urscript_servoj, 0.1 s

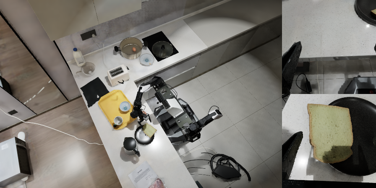R joints 43 123 -118 38 31 -64, 350 75 96, -14 79 -60, 96 26 11, 99. L joints 2 7 -9 2 -1 1, 159 332 139, 91 0 -41, -1 -100 -2, 100. Camera 670 590 1865, -21 -42 -88, -89 45 0
servoj([0.7493, 2.1450, -2.0584, 0.6707, 0.5430, -1.1185]) # right
rq_move(4) # right
servoj([0.0405, 0.1183, -0.1583, 0.0282, -0.0251, 0.0211]) # left
rq_move(3) # left

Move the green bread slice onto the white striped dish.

servoj([0.7448, 2.1490, -2.0481, 0.6621, 0.5454, -1.1177]) # right
rq_move(1) # right
rq_move(1) # left
